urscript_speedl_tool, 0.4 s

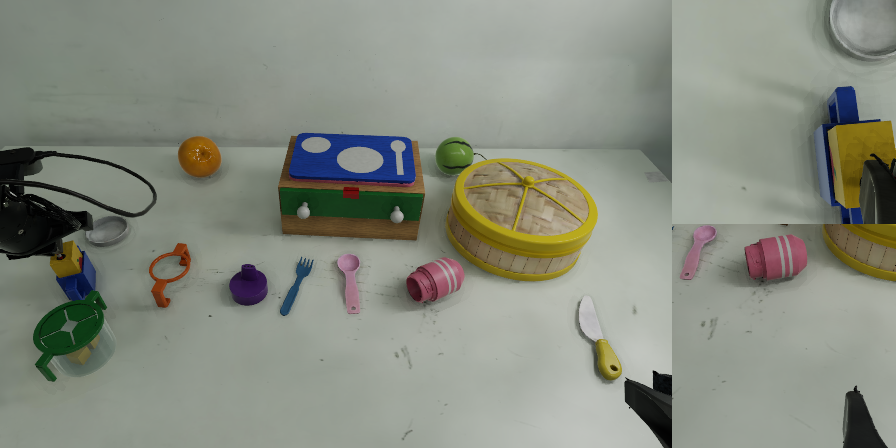R 270 349 176, -20 56 80, 97 0 24, 22. L -377 420 417, -14 85 51, 96 0 27, 4. Camera 520, 1 67 74, 100 -1 0

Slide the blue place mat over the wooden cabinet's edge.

speedl(in_tool([0.127, 0.005, 0.210, -0.03, -0.11, -0.02]), a=5) # right
rq_move(179) # right
speedl(in_tool([-0.003, 0.003, -0.068, -0.01, -0.04, 0.00]), a=5) # left
rq_move(191) # left
